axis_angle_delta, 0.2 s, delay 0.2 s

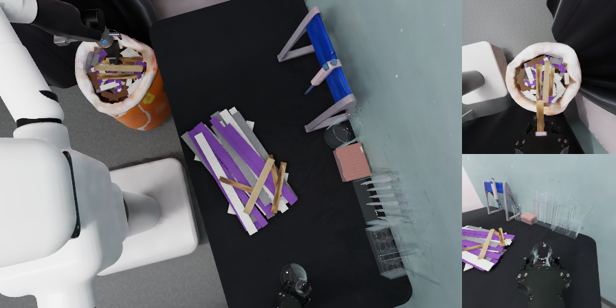R 488 -333 139, 78 57 -26, 59 -81 0, 39. L 79 569 -13, 1 -1 -100, 21 98 -1, 17. Camera 347 -67 1154, 4 16 -99, 97 -24 0

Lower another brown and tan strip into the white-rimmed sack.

right position: 0.0 0.0 0.0; gripper: 0.0
left position: -3.4 4.5 -4.2; rotation: 0.22 0.22 -0.95 2.8; gripper: 1.5
